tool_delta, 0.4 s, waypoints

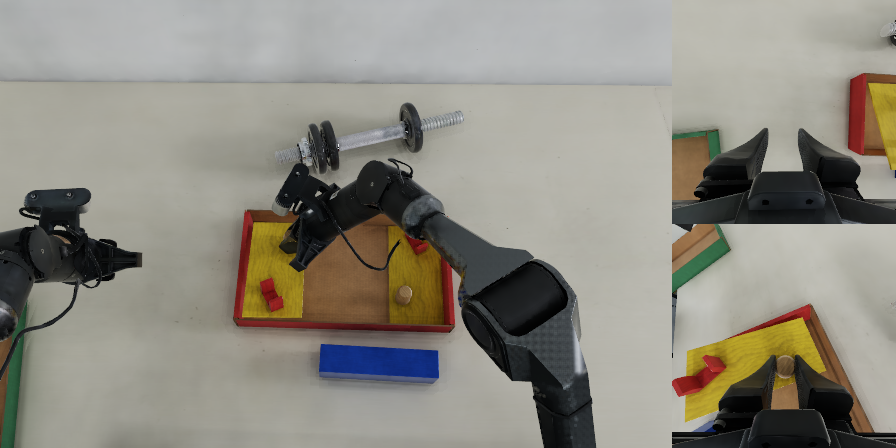R -62 836 359, -61 80 -1, 33 26 91, 24. L -333 767 296, 1 94 35, 100 -1 -1, 39. Camera 909, 1 91 42, 100 -1 0

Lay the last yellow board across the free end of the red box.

R490514527496502500476 L500499499500500501500
